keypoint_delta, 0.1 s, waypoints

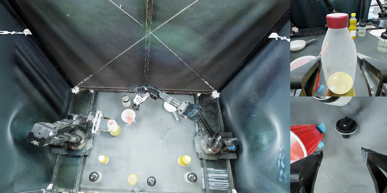R -26 1146 492, -29 95 -12, 60 28 75, 67. L -195 1058 305, 99 2 -16, -16 0 -99, 62. Camera 1250, 2 90 44, 100 -2 0

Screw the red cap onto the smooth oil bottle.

R496525521492497498496502505 L479497531506498528495499493
